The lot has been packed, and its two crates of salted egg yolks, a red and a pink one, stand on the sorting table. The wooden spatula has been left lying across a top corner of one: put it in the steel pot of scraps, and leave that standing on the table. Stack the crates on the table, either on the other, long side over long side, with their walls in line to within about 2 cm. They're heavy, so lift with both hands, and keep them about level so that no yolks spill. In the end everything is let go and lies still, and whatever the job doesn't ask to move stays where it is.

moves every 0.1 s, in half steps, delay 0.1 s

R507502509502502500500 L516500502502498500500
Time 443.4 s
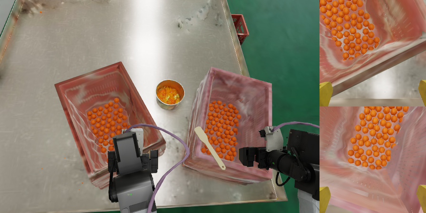C563 R599662291495589545600502507094 L493662285497589546600500506094

R516502520504504500500 L534502506504496500500
R528504535506508499492 L559504509508492501490
R535508548508510499492 L572500508512486503490
R533508548508508499495 L562494507514482504494
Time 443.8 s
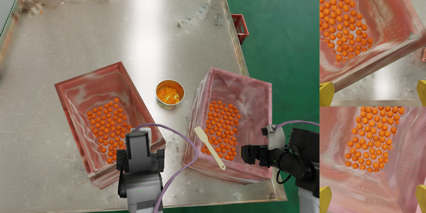C563 R602663295497588547600501503087 L502664287499589546600500503085

R536506552510510499492 L557492510516476504490
R542506557512510499492 L557496514516472502490
R547506564512512497500 L565500515518472504495
R535504550510508499500 L541496513514476502500
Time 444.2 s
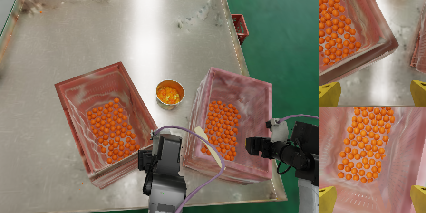C563 R609664302501586551600500498080 L516664288496586551600501506076

R532502552512508499492 L537496514516472502491
R538496555514510498492 L540498517516470504491
R545498563516512498500 L566502519515474506495
R534498552512510499500 L544504517510478503500
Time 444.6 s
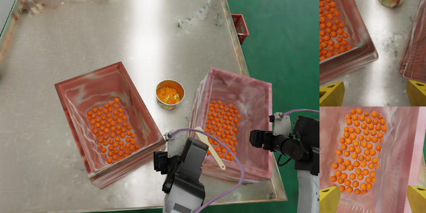C563 R614666309504584554600499494072 L527665289492583556599501512067

R538494555514512500492 L538500520514474504491
R542488557516514498492 L542488521518474502491
R551488566518516498500 L566486519522476504495
R538490553516512498500 L548486519518480502500
